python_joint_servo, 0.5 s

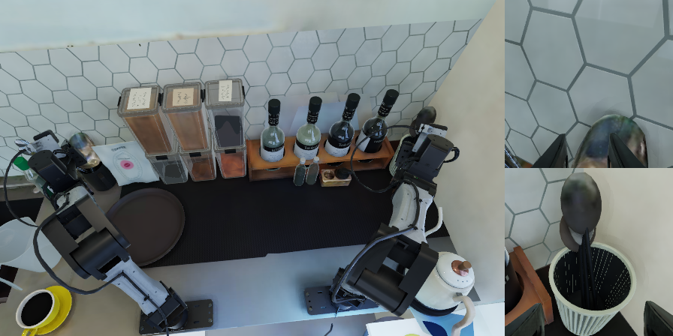R joints -40 76 52 1 -1 -10, 328 -502 240, 72 -58 -39, -57 -81 15, 60. L joints 39 108 69 30 16 -5, 468 546 236, 91 39 -14, 40 -91 12, 27. Camera -126 10 888, 56 -3 -82, -10 -99 -3
right.servo_j([-0.702, 1.321, 0.906, 0.012, -0.024, -0.168])
right.gripper.move(0.060)
left.servo_j([0.673, 1.879, 1.210, 0.525, 0.272, -0.080])
left.gripper.move(0.027)

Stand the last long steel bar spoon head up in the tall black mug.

left.servo_j([0.723, 1.463, 1.217, -0.166, 0.306, -0.013])
left.gripper.move(0.060)
